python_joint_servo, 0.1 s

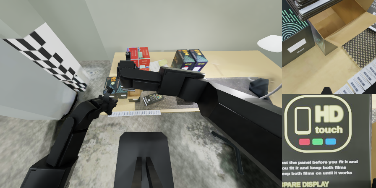R joints -56 -4 82 -86 -50 -83 64, 579 108 241, 53 11 -84, 6 -99 -10, 82. L joints -14 -23 -2 122 29 -20 -61, 417 177 191, 58 -41 -71, -58 -82 0, 0. Torso joints 13. Base. Camera 217 26 627, 50 1 -87, 1 -100 0
right.servo_j([-0.984, -0.076, 1.438, -1.497, -0.881, -1.443, 1.113])
right.gripper.move(0.082)
left.servo_j([-0.246, -0.403, -0.039, 2.138, 0.498, -0.350, -1.067])
left.gripper.move(0.000)
torso.move(0.013)
base.move(0.000, 0.000, 0.000)

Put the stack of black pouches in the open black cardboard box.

right.servo_j([-0.930, -0.057, 1.411, -1.501, -0.782, -1.413, 1.122])
right.gripper.move(0.068)
